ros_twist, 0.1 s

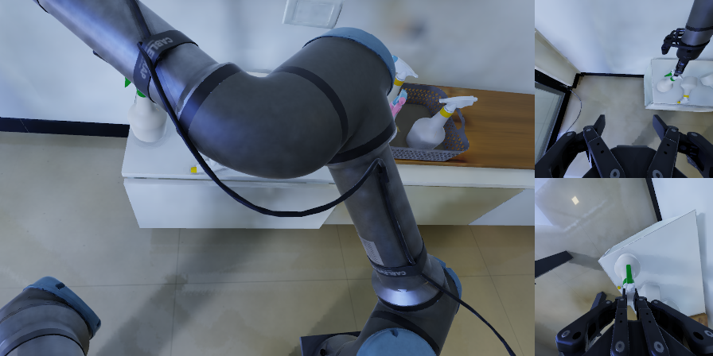R 597 114 216, -14 -24 -96, 88 -48 -1, 14. L 372 371 418, 48 2 -88, 3 -100 -1, 88. Camera 10 -20 734, 52 -20 -83, -10 -98 17

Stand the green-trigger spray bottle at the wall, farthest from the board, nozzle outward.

right_twist: {linear: {x: 0.086, y: 0.008, z: 0.002}, angular: {x: 0.26, y: -0.02, z: 0.74}}
right_gripper: {position: 0.000}
left_twist: {linear: {x: 0.000, y: 0.000, z: 0.000}, angular: {x: 0.00, y: 0.00, z: 0.00}}
left_gripper: {position: 0.088}
